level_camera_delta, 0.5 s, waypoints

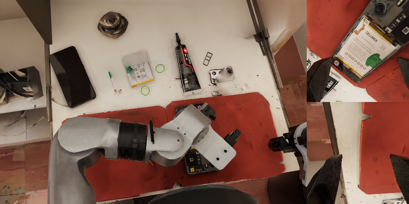R 294 652 115, -9 99 8, -99 -7 -14, 56. L 97 637 134, 21 97 14, -67 24 -70, 81. Camera 688, 0 95 31, 100 0 0

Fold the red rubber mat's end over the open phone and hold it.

R500500500500500500501 L499498509482441462501
